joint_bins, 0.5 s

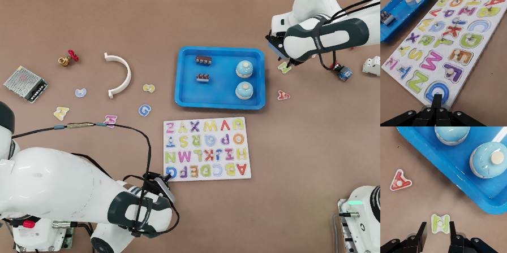R joints 19 22 5 -123 -6 145 -102, 517 -293 75, 0 -1 -100, 75 66 0, 37. L joints -105 18 10 -154 107 139 -139, 90 132 22, 62 -36 -70, -74 -57 -36, 0. Camera -110 23 1043, 35 3 -93, 1 -100 -3

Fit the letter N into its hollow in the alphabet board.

125 137 128 130 125 135 119 103 128 128 128 128 128 128 128 1
